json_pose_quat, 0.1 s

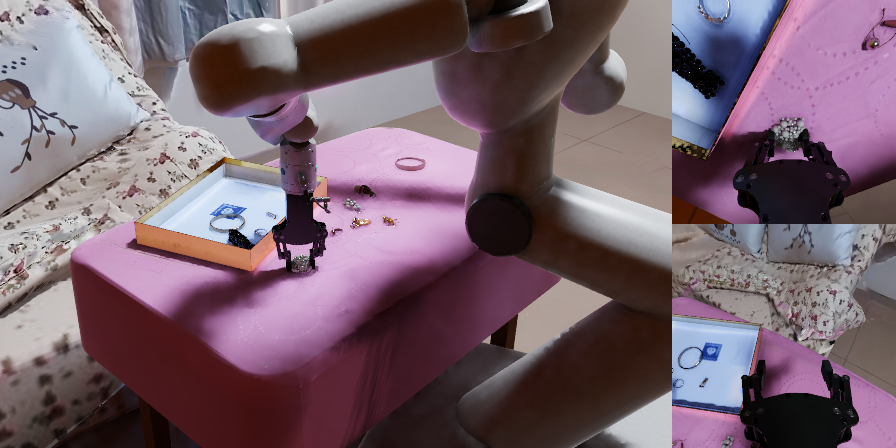R 466 -228 220, 81 11 -57, 15 -99 2, 69. L 317 127 14, 0 1 -100, -83 -56 -1, 32. Camera -234 1141 704, 38 -79 -47, -90 -43 0
{"right": {"position": [0.466, -0.228, 0.220], "rotation": [0.027, -0.884, -0.073, -0.461], "gripper": 0.069}, "left": {"position": [0.317, 0.127, 0.014], "rotation": [0.006, -0.882, 0.471, 0.004], "gripper": 0.032}}

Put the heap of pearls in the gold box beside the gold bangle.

{"left": {"position": [0.318, 0.125, 0.015], "rotation": [0.002, -0.884, 0.468, 0.000], "gripper": 0.025}}
